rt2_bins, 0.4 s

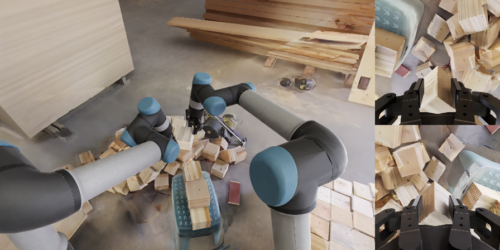R 610 0 512, -3 14 -99, -87 -48 -4, 36. L 550 101 496, 19 -25 -95, 87 50 4, 36. Camera -71 42 1226, 71 -2 -71, -5 -100 -2

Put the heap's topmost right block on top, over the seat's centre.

0 119 127 136 129 127 136 147 116 125 136 127 126 137 147
